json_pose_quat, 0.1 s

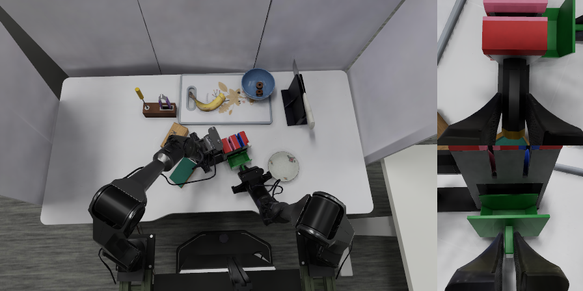R 266 -71 32, 75 30 -59, 36 -93 0, 9. L 315 56 72, 13 -32 -94, -93 -36 0, 25. Camera 59 30 998, 30 -1 -95, -2 -100 0
{"right": {"position": [0.266, -0.071, 0.032], "rotation": [0.085, -0.877, -0.165, -0.444], "gripper": 0.009}, "left": {"position": [0.315, 0.056, 0.072], "rotation": [0.099, 0.812, -0.556, 0.146], "gripper": 0.025}}

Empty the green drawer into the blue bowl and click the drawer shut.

{"right": {"position": [0.274, -0.068, 0.033], "rotation": [0.085, -0.875, -0.166, -0.446], "gripper": 0.000}, "left": {"gripper": 0.000}}
